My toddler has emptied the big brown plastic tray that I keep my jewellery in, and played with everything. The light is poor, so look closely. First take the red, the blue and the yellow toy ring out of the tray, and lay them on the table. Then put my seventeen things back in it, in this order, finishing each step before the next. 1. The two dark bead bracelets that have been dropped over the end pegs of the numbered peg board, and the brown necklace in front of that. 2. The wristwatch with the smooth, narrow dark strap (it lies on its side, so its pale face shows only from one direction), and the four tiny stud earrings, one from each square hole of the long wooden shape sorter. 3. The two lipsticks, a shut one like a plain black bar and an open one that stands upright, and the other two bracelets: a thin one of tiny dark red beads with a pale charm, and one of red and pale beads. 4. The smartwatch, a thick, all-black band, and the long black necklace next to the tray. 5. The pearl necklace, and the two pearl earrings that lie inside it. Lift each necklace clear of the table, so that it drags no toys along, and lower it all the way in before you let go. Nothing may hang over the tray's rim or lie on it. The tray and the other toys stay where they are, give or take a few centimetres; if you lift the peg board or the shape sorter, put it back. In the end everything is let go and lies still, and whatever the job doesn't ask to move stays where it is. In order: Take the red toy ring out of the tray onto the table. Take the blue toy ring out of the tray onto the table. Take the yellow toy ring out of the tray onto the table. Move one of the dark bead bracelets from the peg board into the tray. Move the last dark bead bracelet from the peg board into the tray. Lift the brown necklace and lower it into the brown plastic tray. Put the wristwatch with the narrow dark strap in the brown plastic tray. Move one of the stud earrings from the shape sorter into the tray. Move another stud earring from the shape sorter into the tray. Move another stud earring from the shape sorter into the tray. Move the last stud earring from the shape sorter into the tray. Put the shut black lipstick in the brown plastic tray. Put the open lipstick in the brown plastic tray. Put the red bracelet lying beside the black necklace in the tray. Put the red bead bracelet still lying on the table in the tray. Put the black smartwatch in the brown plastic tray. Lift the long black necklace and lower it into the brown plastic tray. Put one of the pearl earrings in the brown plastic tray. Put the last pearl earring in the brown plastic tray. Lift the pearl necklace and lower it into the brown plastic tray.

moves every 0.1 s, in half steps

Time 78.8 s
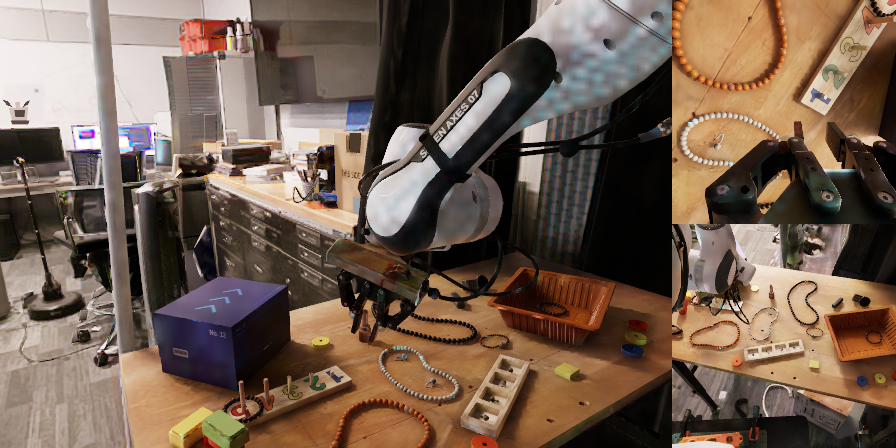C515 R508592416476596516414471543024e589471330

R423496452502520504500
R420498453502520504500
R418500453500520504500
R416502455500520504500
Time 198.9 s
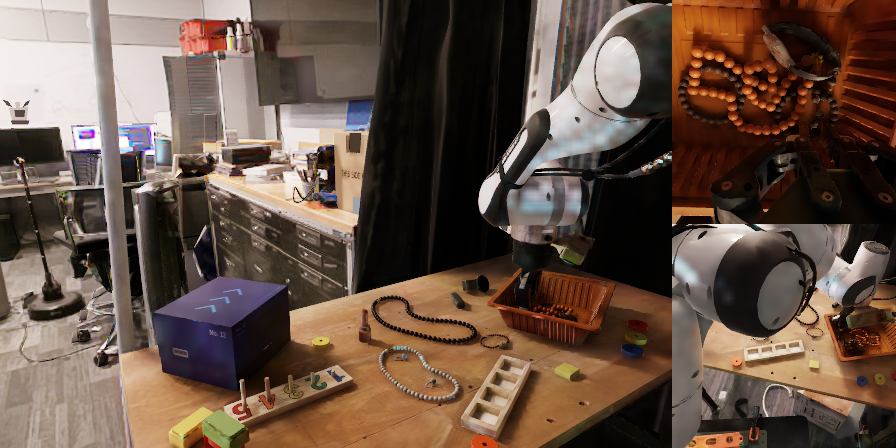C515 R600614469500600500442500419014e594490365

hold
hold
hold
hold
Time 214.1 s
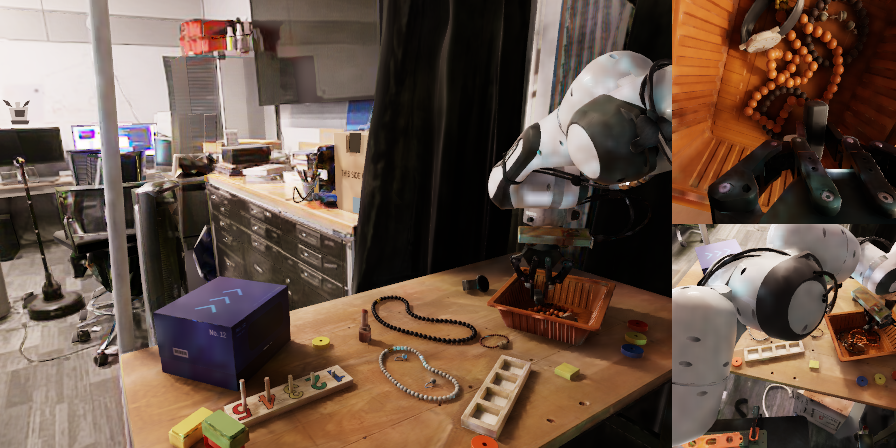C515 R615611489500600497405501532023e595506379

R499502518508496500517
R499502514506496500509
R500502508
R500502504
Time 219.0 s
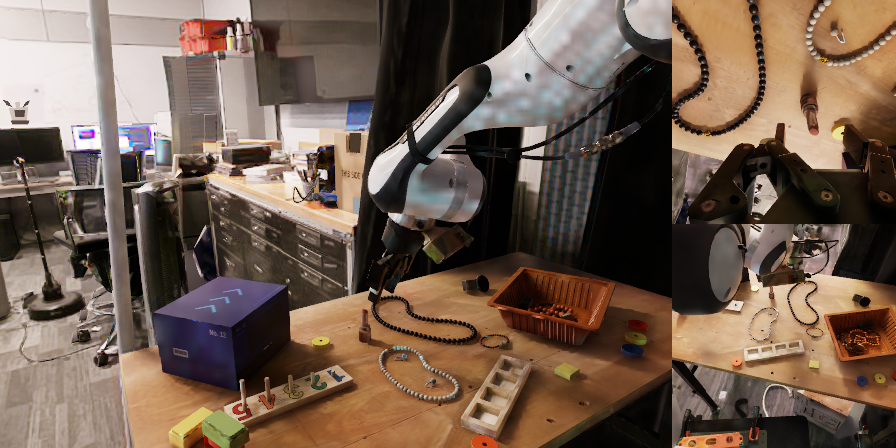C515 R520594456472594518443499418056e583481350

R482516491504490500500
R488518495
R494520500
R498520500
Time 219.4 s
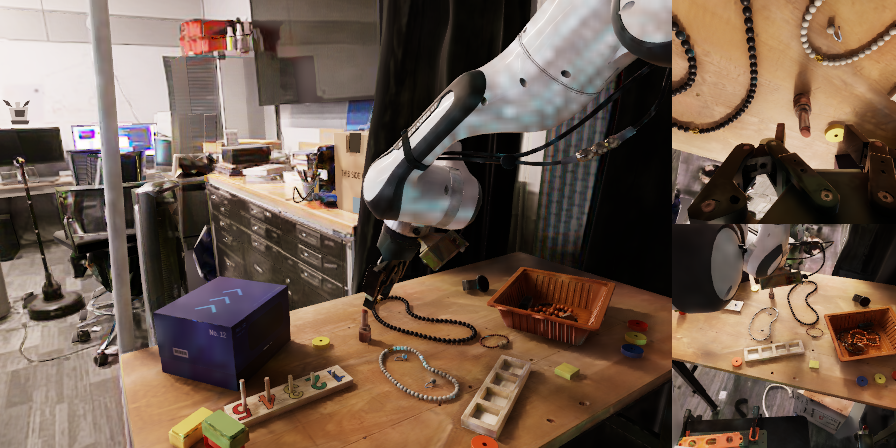C515 R517596455471594518445499416056e583482350

R498522500
R496522500
R496522500
R498518502
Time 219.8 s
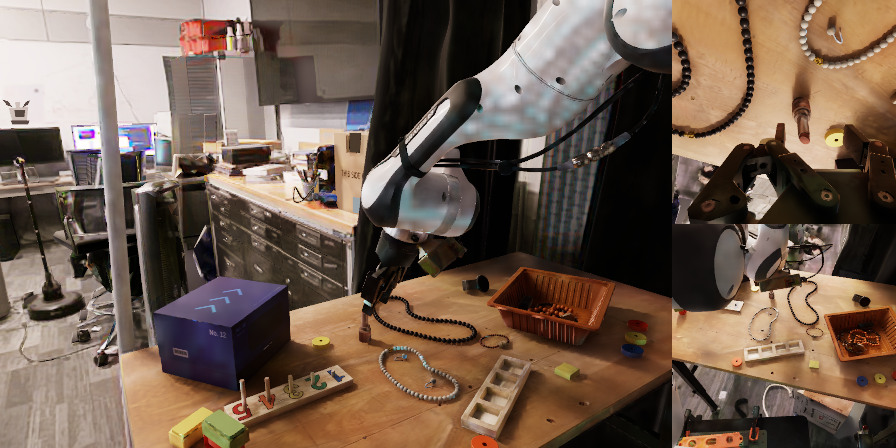C515 R517599455471594518446500416056e582483351

R500512502
R500506502
hold
hold
hold
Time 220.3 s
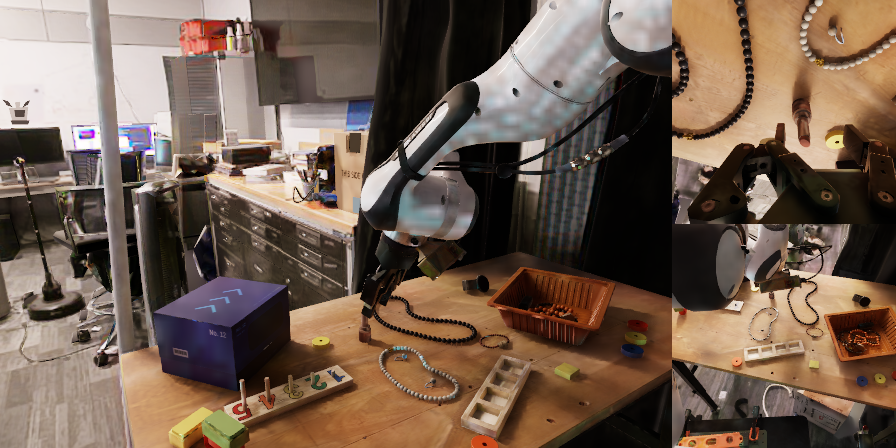C515 R517600455471594518446500416056e581484352

R495514510
R489524517
R483540521
R479548523
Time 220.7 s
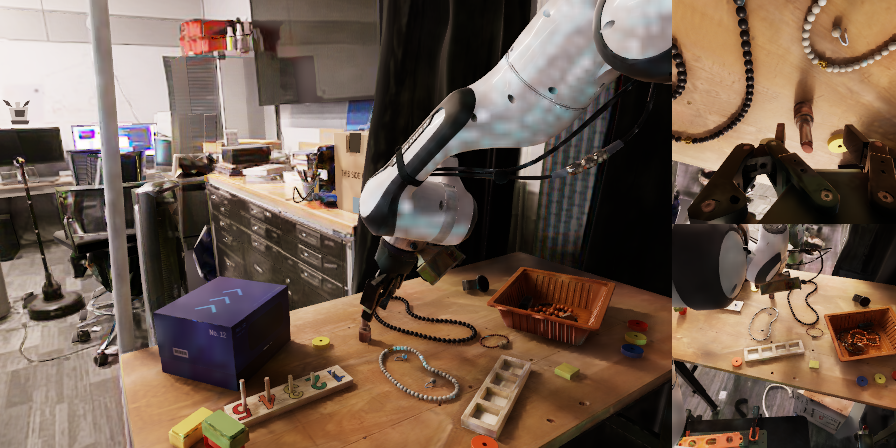C515 R516603456472594518445500416056e580485353

R481538521
R481534521
R483528521
R485518517
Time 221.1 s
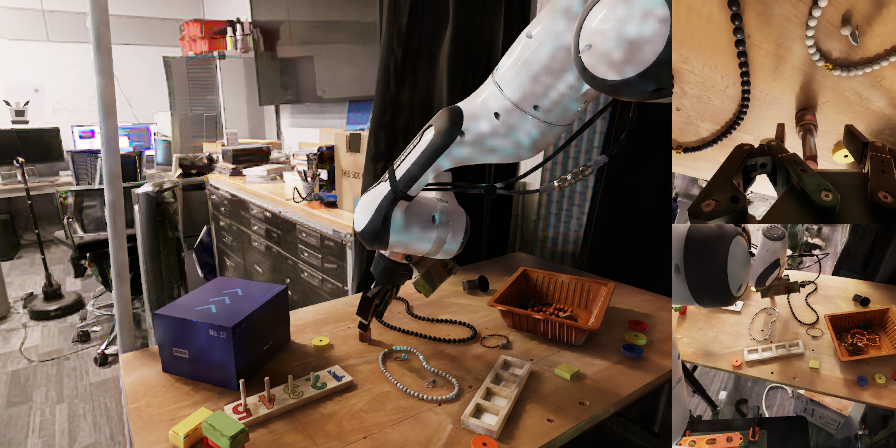C515 R514609457472594518445500416056e578488356

R485518517
R487518515
R487514515
R489514513
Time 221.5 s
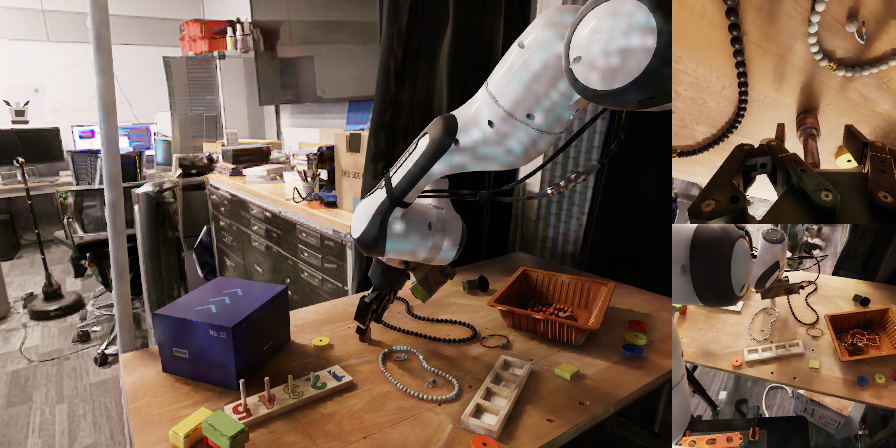C515 R513612457472594519445500416056e577490358

R489514513
R489512513
R489512513
R489510513
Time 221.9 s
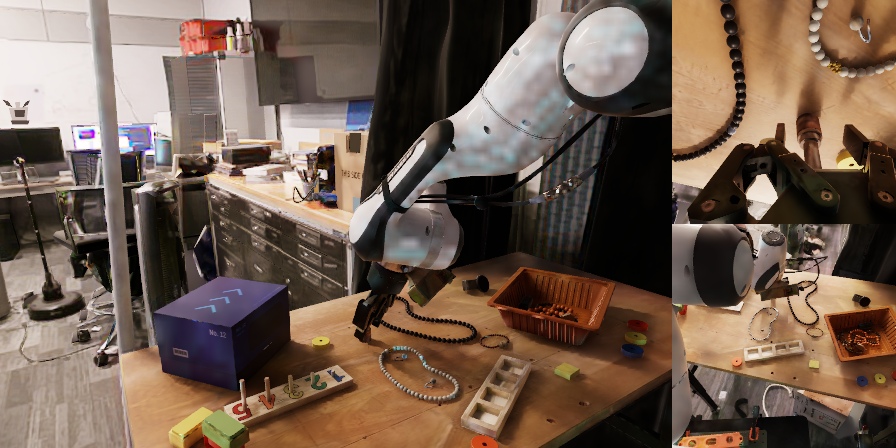C515 R513614458472594519445500416056e576491359

R491510514
R491506514
R493504514
R493502512
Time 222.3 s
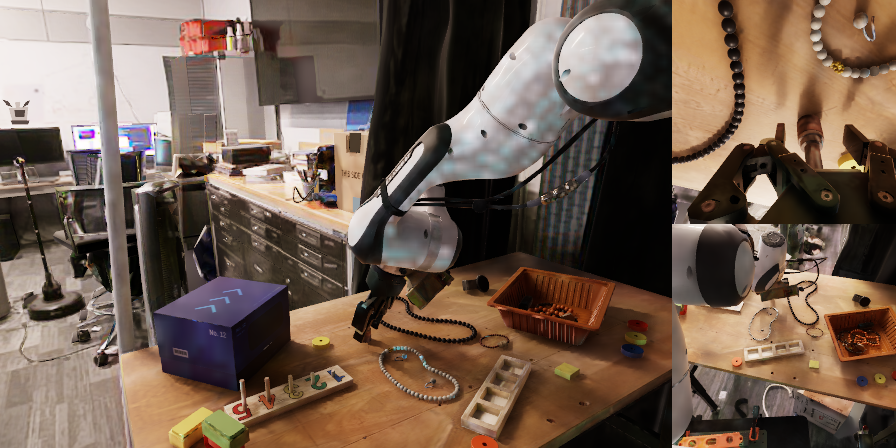C515 R512615458472594519445500416056e575492359

R493500512
R493500510
R495500510
R496500508500500502460
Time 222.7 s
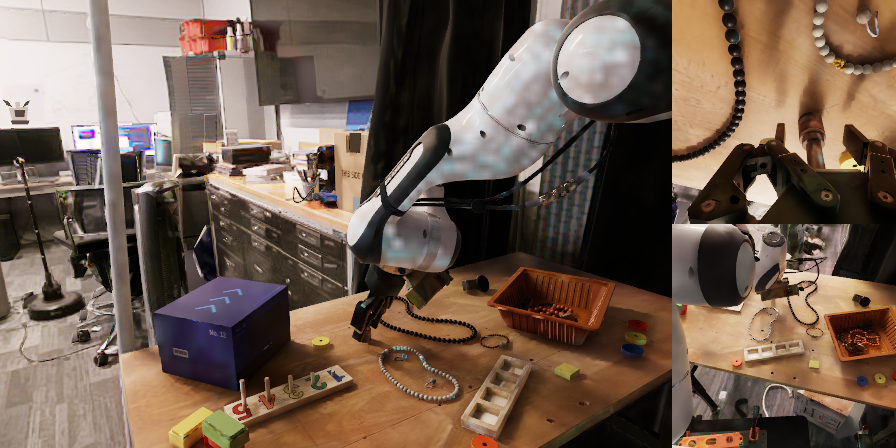C515 R512615459472594519445500416055e575493360

R498502506500500500460
R498502502500500500460
R500500500500500500460
R500500498498500500465
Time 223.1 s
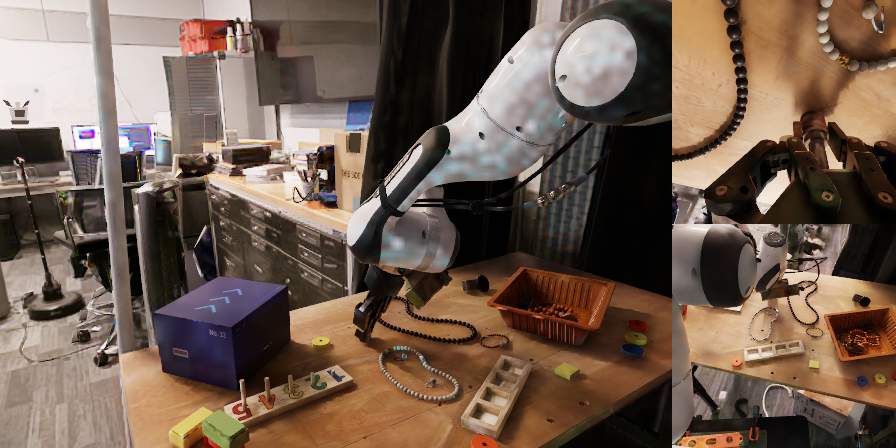C515 R511615460471594519445500416026e575493360

R500498498500500500474
R500498498498500500475
R500498498498500500475
hold
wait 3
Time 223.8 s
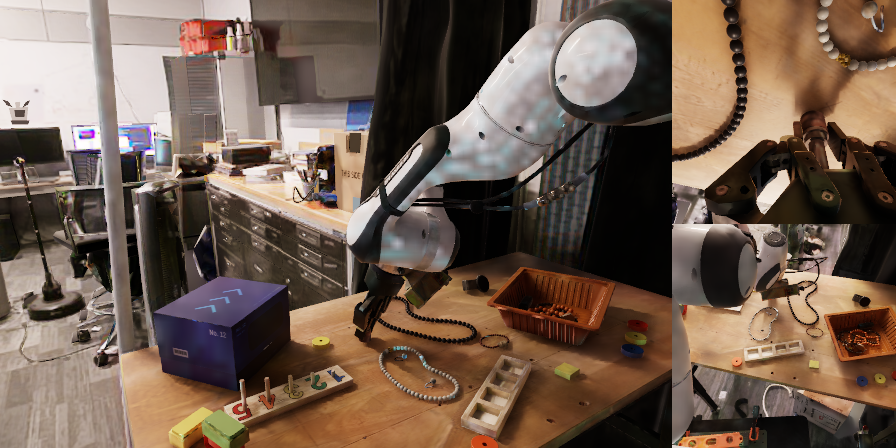C515 R511615460471594519445500416025e575493360

hold
hold
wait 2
R502474500
R502448500
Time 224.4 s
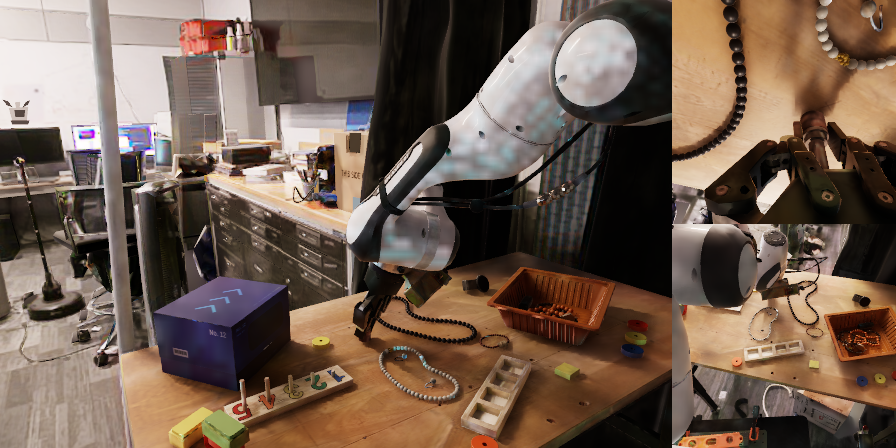C515 R511614460471594518446499416025e576493360

R506412498
R514382497
R536382498500496492490
R554394497501492484490
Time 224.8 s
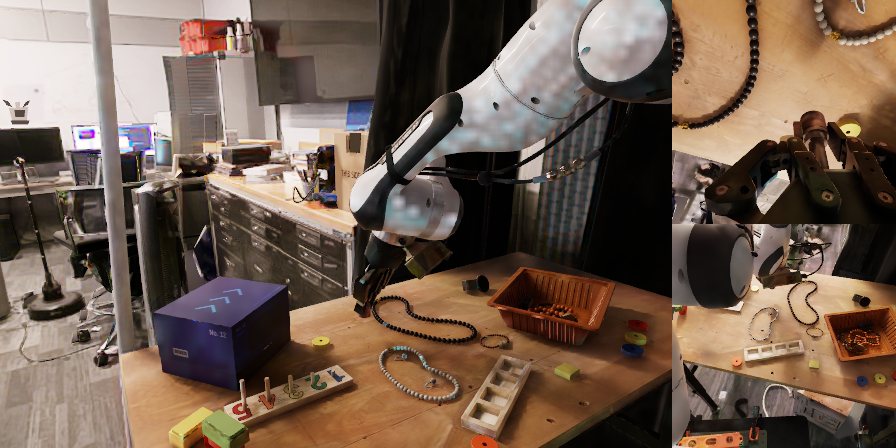C515 R512600461471594517447499415025e579488356

R578428498499486474490
R590458501498482468490
R598482503498480466490
R598494507498480464490
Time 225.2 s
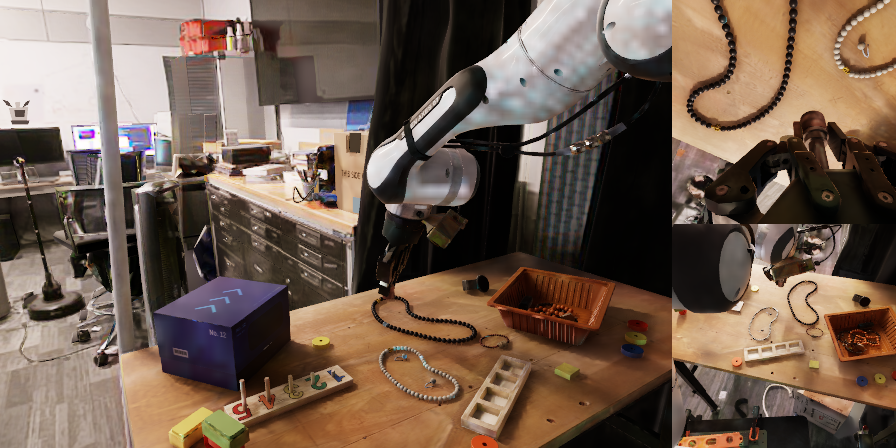C515 R526593462483598513455504411025e583484353

R598498509500478464490
R598498509500476466490
R598496511500474466490
R598494511500474466490
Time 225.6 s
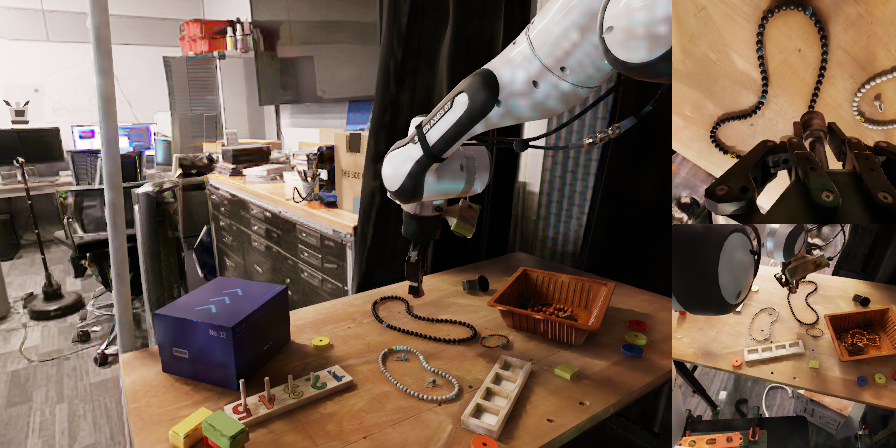C515 R541593464498599511466510406025e584484354

R597492513498474466490
R597492513498474466490
R595492515498474466490
R597494517500474466490
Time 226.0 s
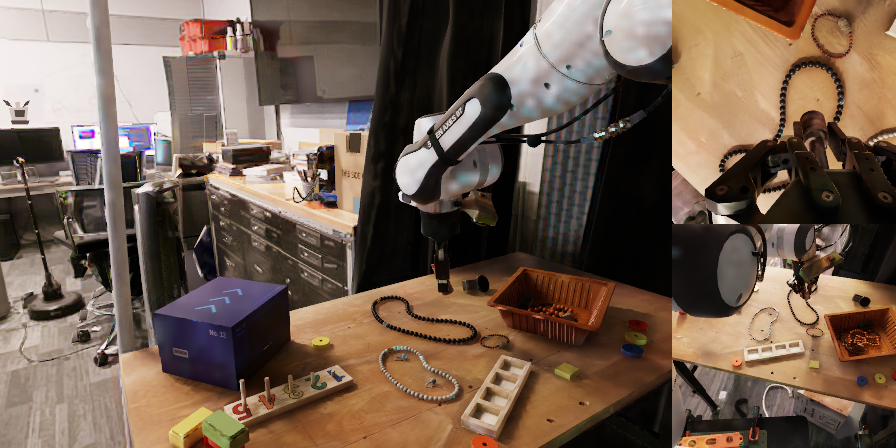C515 R556593466513599509480512403025e585484354

R595496517500474466490
R597498517500474466490
R597500517498474466490
R597502517498474466490
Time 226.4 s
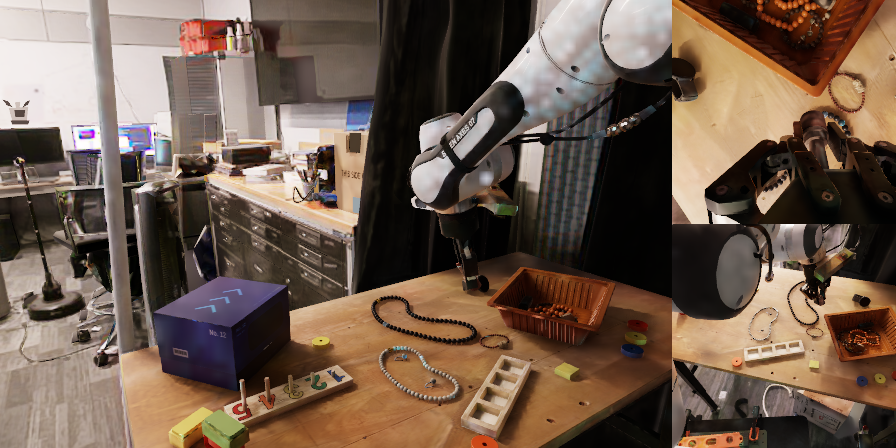C515 R571592468528595511493513401025e586484355

R595502515498474466490
R595502515498472466490
R595502513498472466490
R595502513498474466490
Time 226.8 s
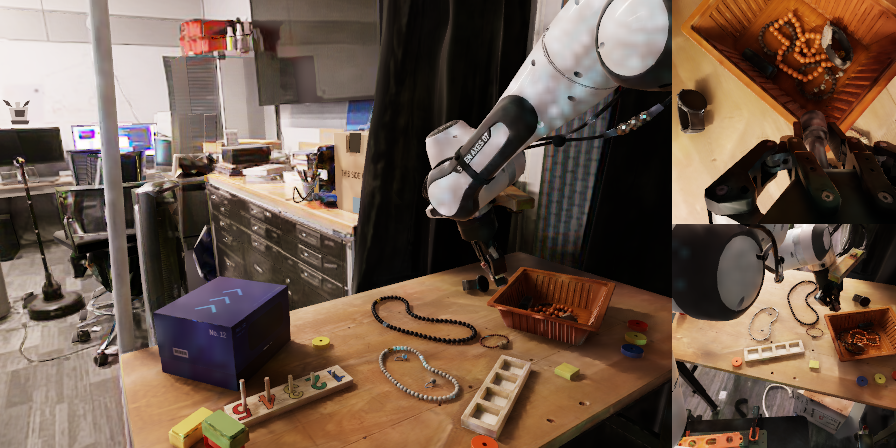C515 R586592471542590513507511401025e586484356

R595500513498474466490
R593500513498472468490
R591502513498472468490
R589504515498470468490
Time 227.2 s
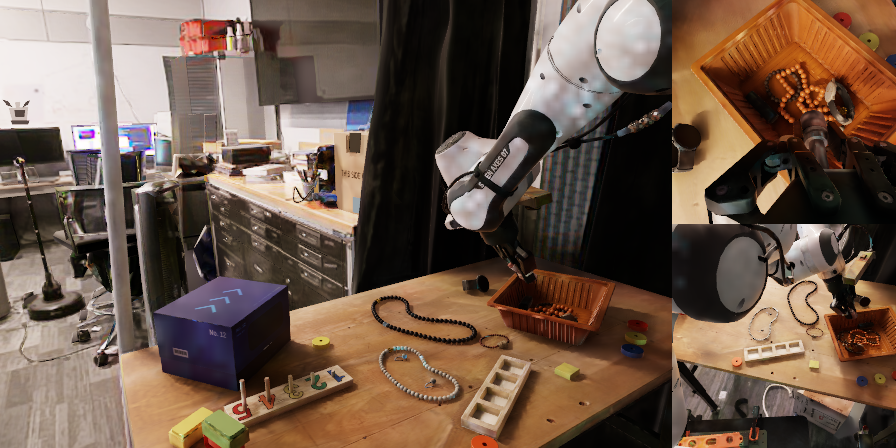C515 R602591473556581516520506402025e587485357

R585516517498468466490
R581528517498466464490
R561552513499474474490
R539566510501482486490
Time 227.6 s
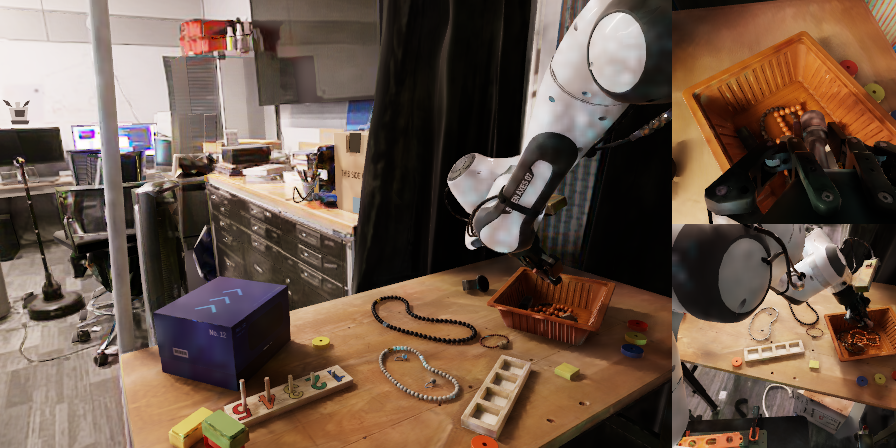C515 R616595475566572521532499405025e587487359

R520560507502488494490
R504554508504492498490
R498546508506494500490
R494540508506494500490
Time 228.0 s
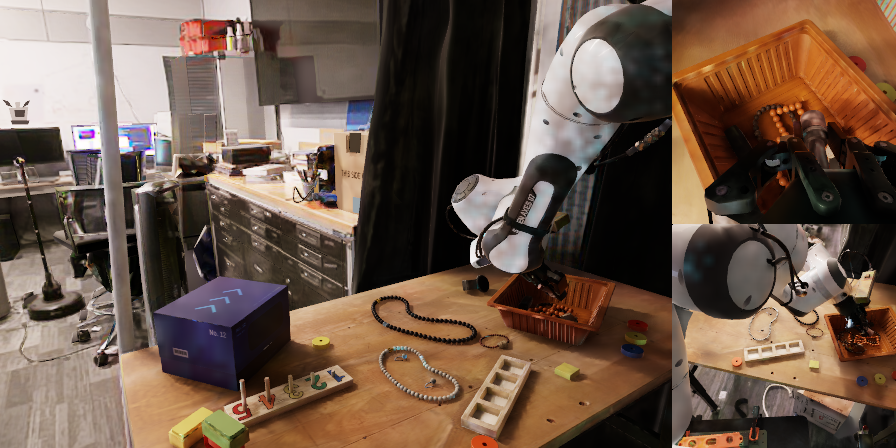C515 R618603475567571522534497406025e585490362

R494536508506496500490
R494526508506496502490
R494522508506496502490
R493520510506496502490
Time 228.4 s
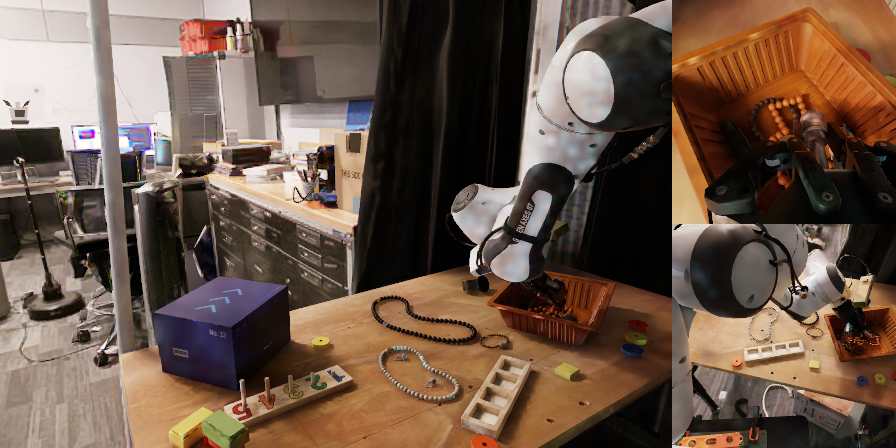C515 R618607474567571522534497406025e584492364

R493522510506496502490
R493522510506496502490
R493520510506496502490
R493516512508496502490
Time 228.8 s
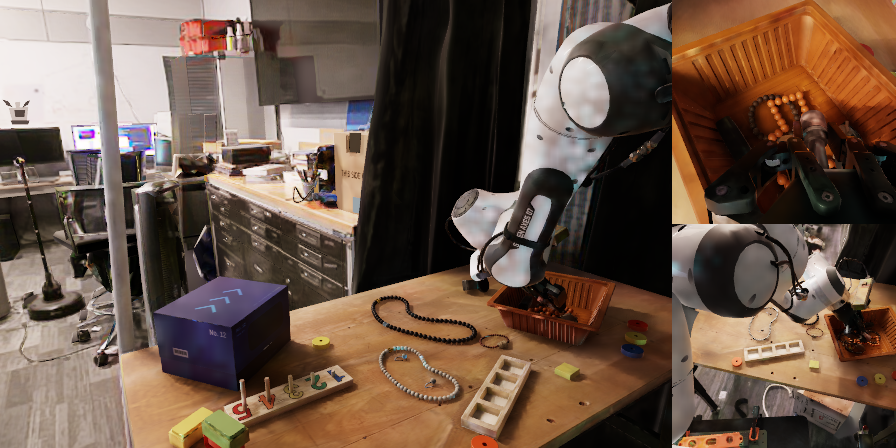C515 R618609474567571522534497406025e584493364

R491512512508496502490
R491508512506496502490
R491506510506496502515
R493506510506496502515
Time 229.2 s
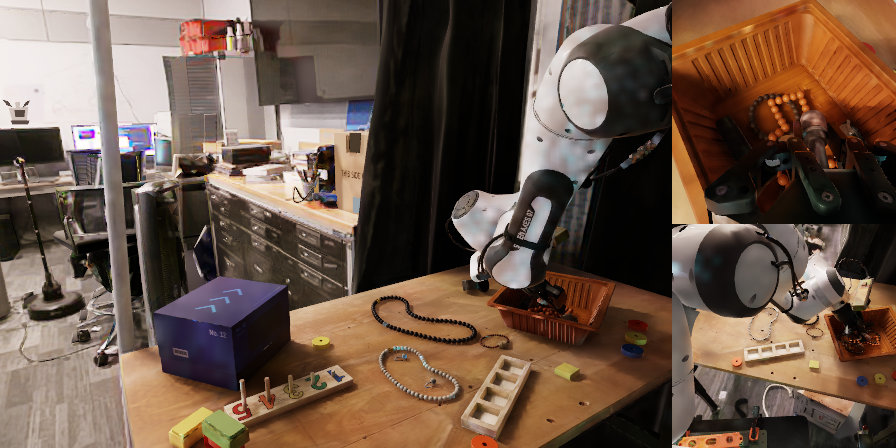C515 R618610474567571522534497406029e583493365

R493506510506496502515
R491506510506496502508
R494506508
R498504504
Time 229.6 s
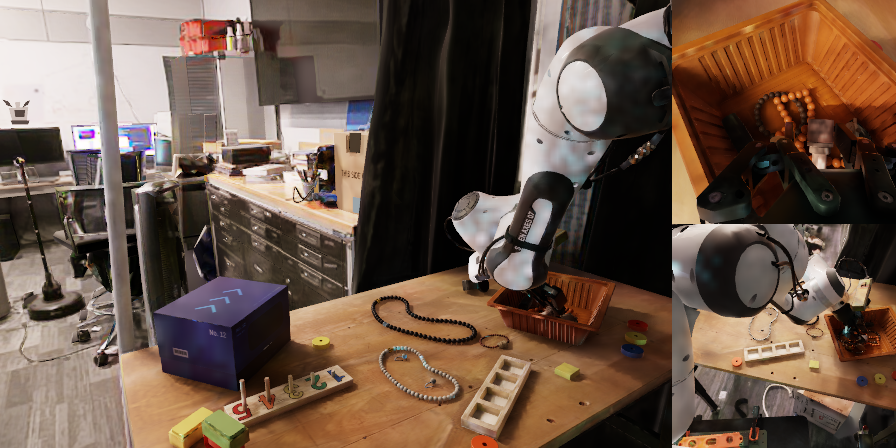C515 R617611476566571525536499407040e583493365

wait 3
R498498496
R498498496
R498498496
R498498496
R498498496
R498498496
R498496498
R498496498
R498496498
R500496498
R500496498
hold
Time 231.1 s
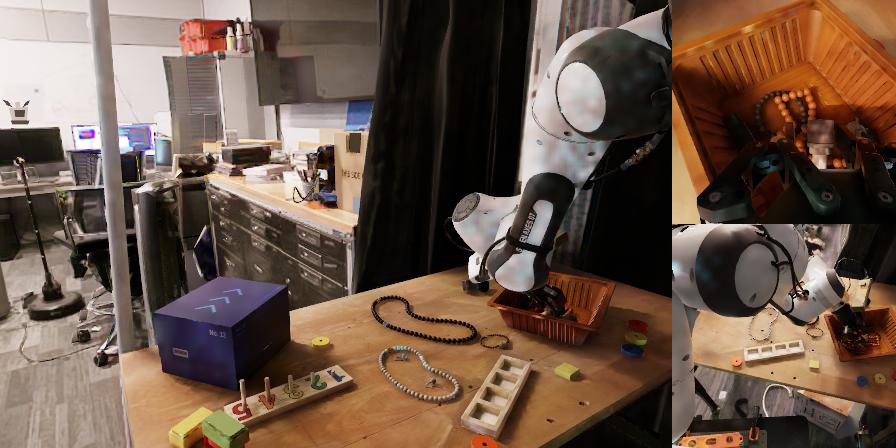C515 R617611476566571525536500407040e583494365

hold
hold
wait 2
R500476500
R500450500
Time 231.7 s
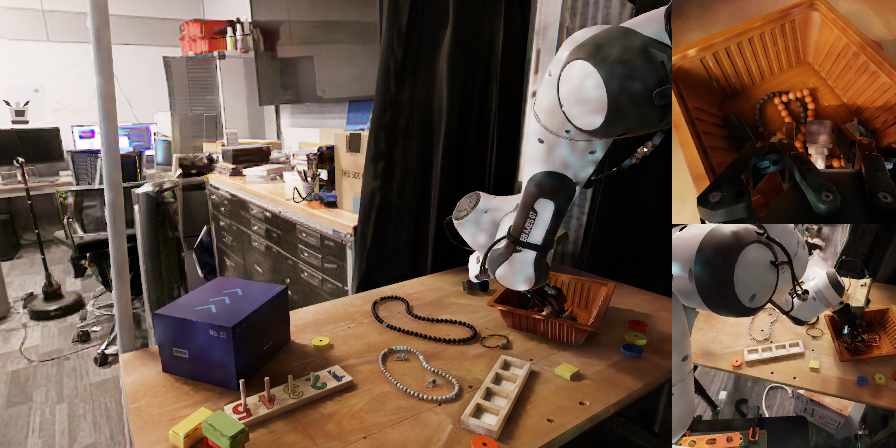C515 R617610476566571526536501407040e584492364

R490424491
R481406481
R464418466489496513494
R451436453480490529494
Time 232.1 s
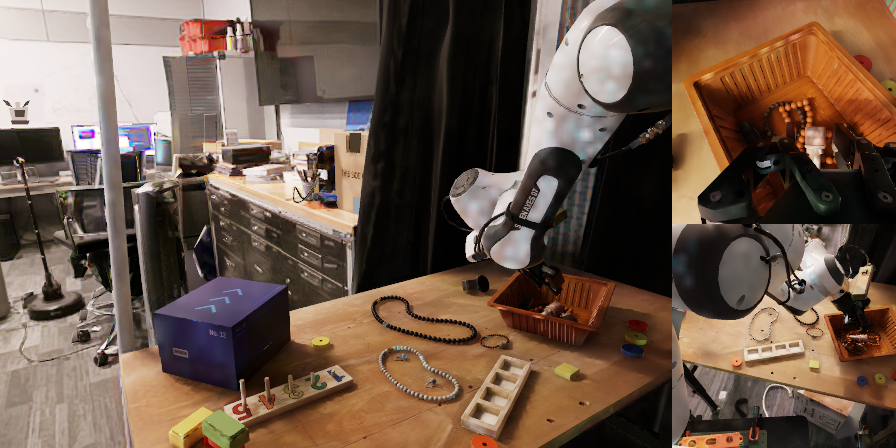C515 R613598475564573527537502407036e586487359

R437464440474490541500
R430482432471488546500
R426494430471488548500
R422500430471488548500
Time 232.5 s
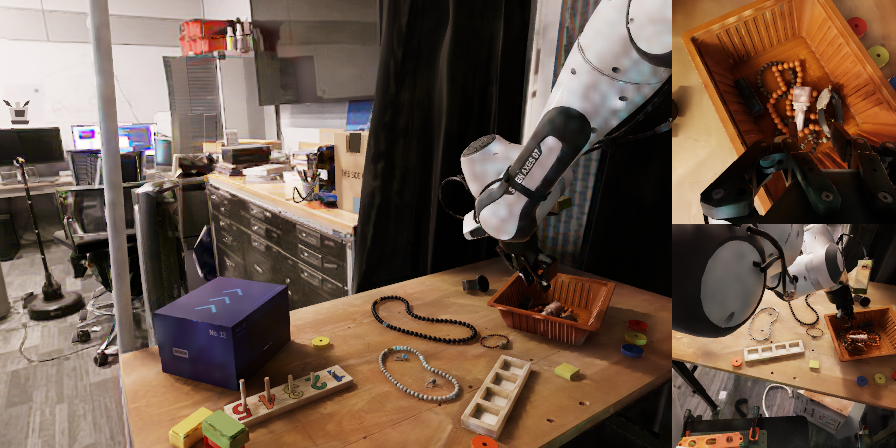C515 R603595466545587520541499409034e592480352

R420502431473488549500
R418502433473486549500
R419504435473486551500
R423506438473486551500
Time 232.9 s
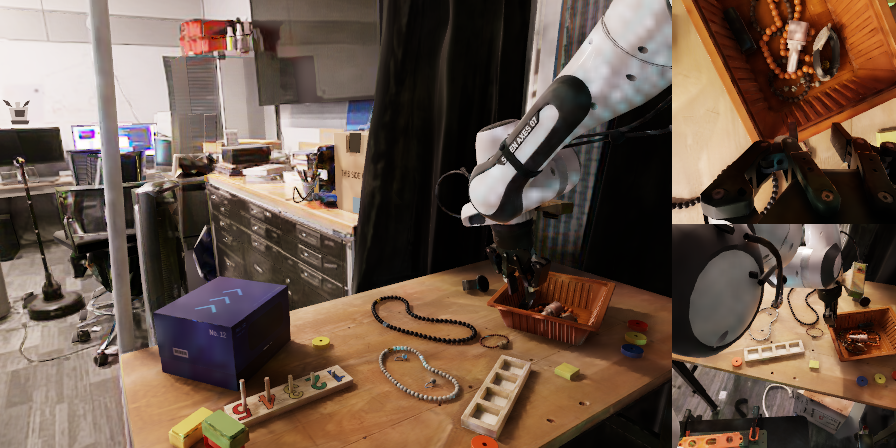C515 R590596457522597510546499411034e596476347

R448504457482490537500
R458514466484490531500
R462524472486492527500
R463530474487492525500
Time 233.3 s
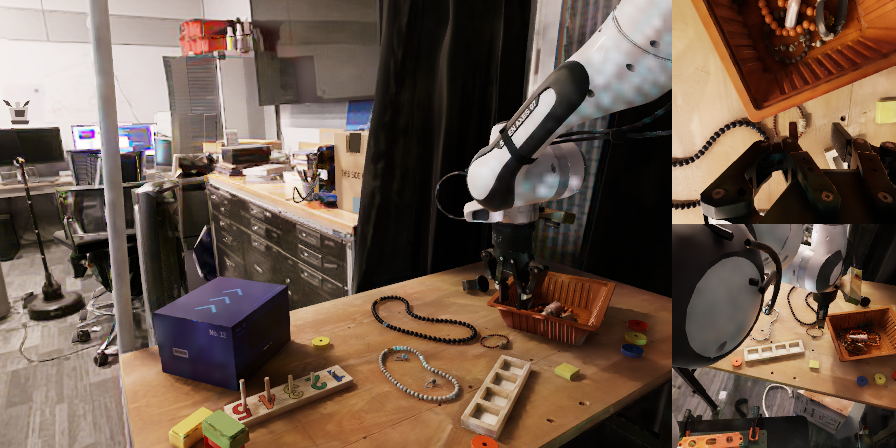C515 R584598451507600503550499413034e598475346

R473532482491494520500
R480532493493496514500
R486532501496496508500
R488532507498498506500
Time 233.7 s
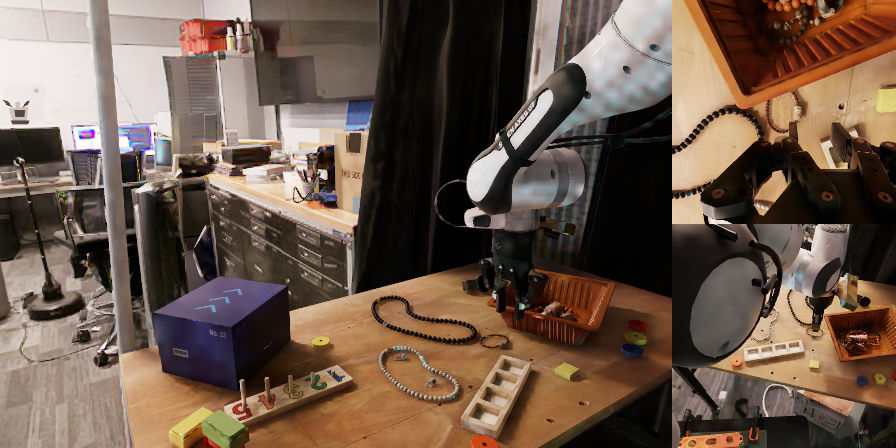C515 R582601447503600500551498414034e598476346

R489532511500498506500
R489532513502498506500
R489530513502498508500
R491524514502498508500
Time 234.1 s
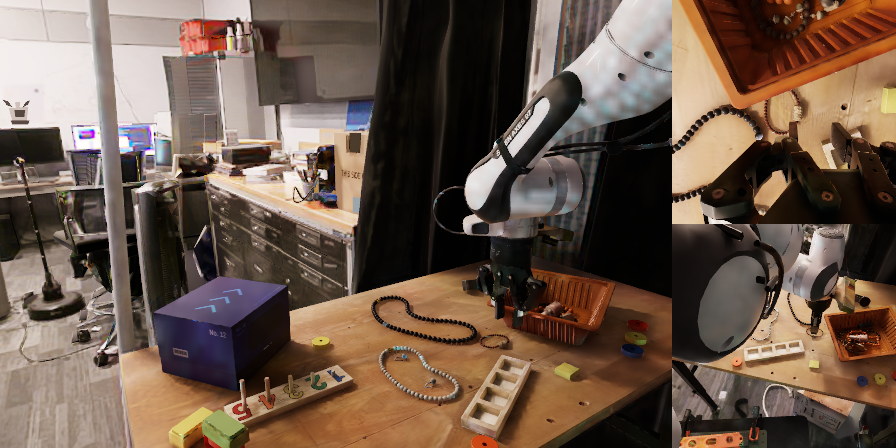C515 R581604447503600500551498414034e598476347

R491520514500498506500
R493516516500498506500
R493514518500498506500
R493512518502500506500
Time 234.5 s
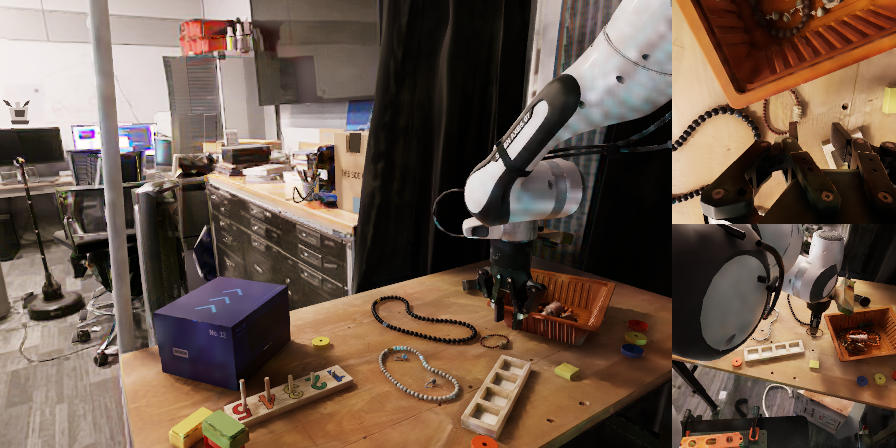C515 R581605446503600499551498414034e597477348

R493512518502500506500
R493512518502500506500
R493512516500500506500
R495510516
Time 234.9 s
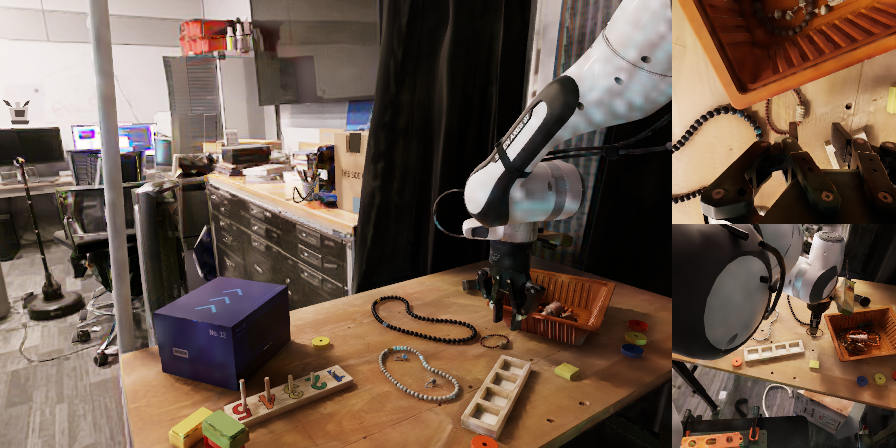C515 R580606447501600500551499414034e597477348

R497506514
R497502514
R497498510
R498498504
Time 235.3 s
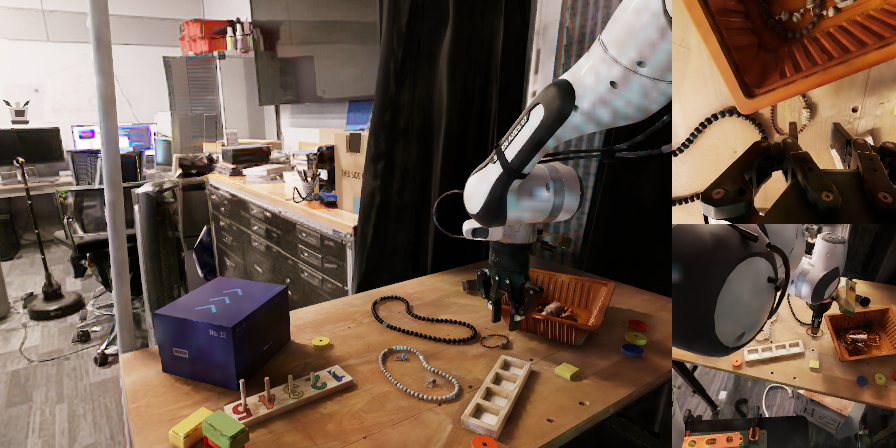C515 R580607449500600500551500414034e597478350

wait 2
R500498496
R502498496
R502498496
R502498496
R502498496
R502498496
R502498496
hold
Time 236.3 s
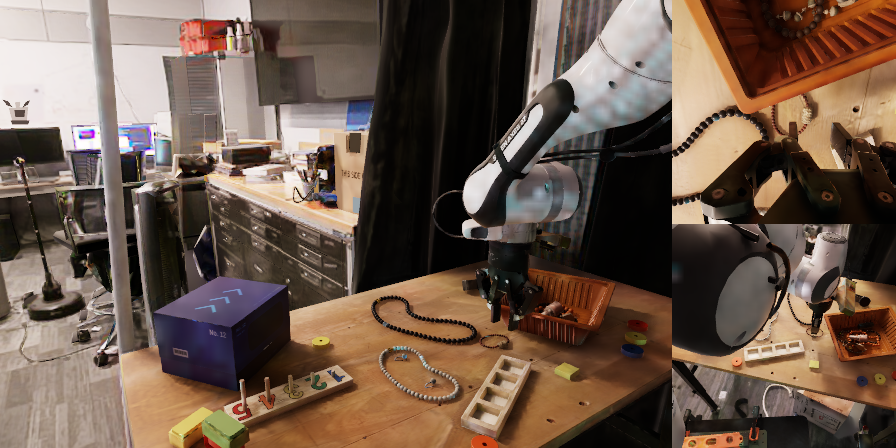C515 R580607449500600500551500414034e597478350

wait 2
R500512500
R500526502502502500500
R500528502
R500536504502504500500
R500538508502506500500
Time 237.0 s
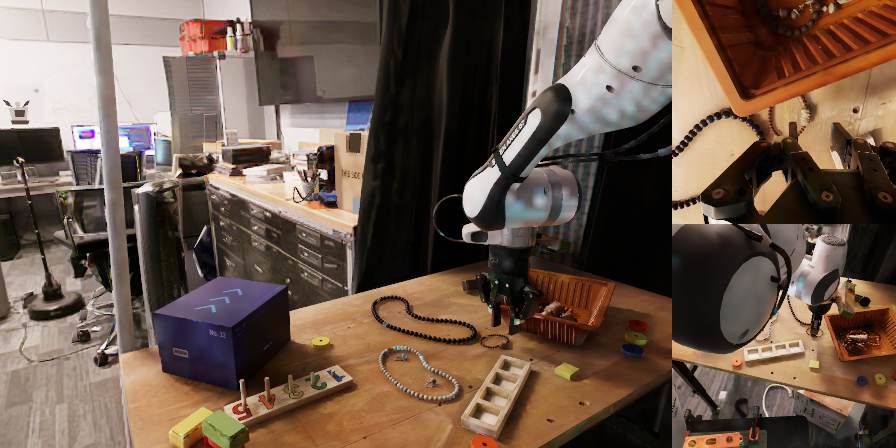C515 R580609448500600498551498414034e597479351

R500532508504506500500
R499532510504506500500
R497530510504504500500
R497524510
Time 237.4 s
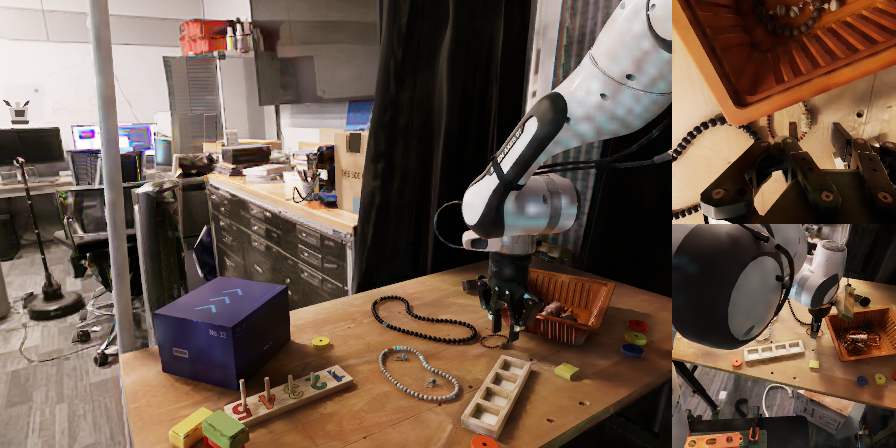C515 R580613448500600498550498413034e596480353

R497524510
R497524510
R497524510
R495524510
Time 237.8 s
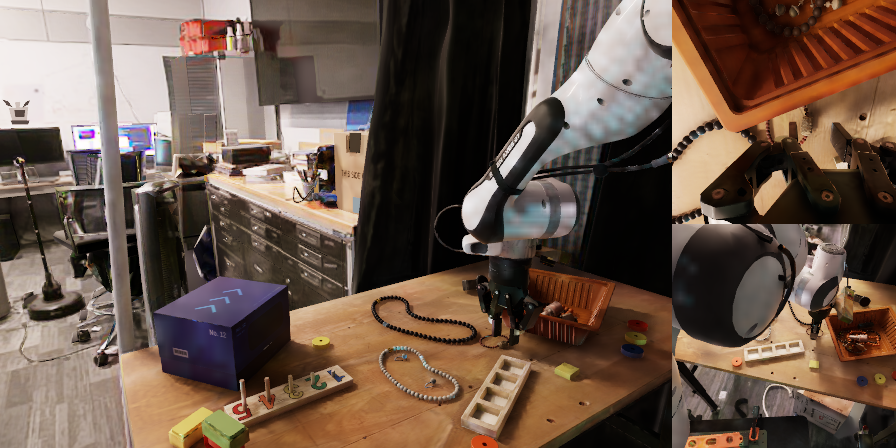C515 R581615448500600498550498413034e596481354

R495522510
R495518510
R495514510
R495512510
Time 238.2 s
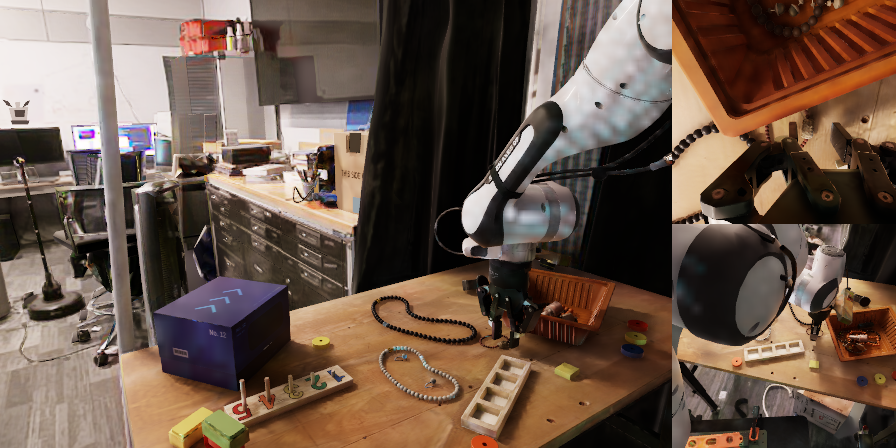C515 R581616448500600498549498413034e595481355

R495510510
R496510506
R496508504502502500466
R498504500502502500466
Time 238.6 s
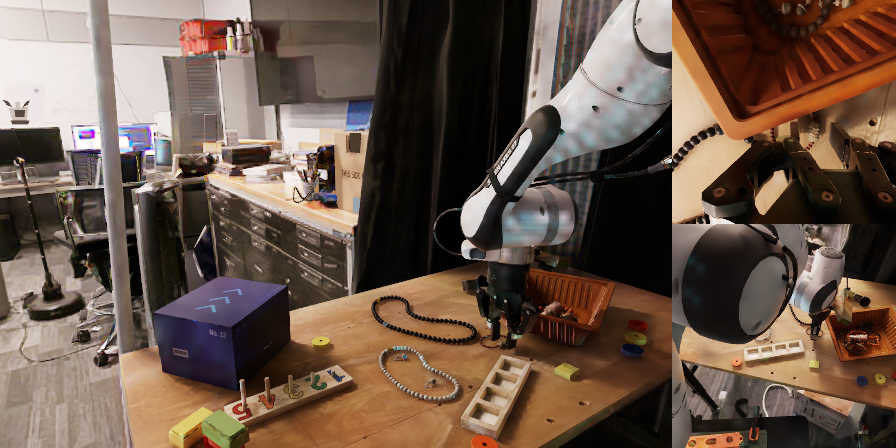C515 R580617449500600500549500413026e595482356

R500500500500502500469
R500498498500502500478
R500498498500502500488
R500498498500500500490
